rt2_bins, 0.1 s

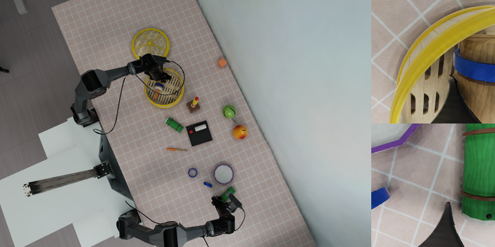R 461 -414 16, 8 17 -98, 30 -94 -14, 53. L 445 315 54, 10 -9 -99, 74 -66 14, 38. Camera 407 -88 1199, 5 11 -99, 91 -42 0

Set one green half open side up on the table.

0 128 128 128 128 128 128 119 128 129 128 127 128 128 124
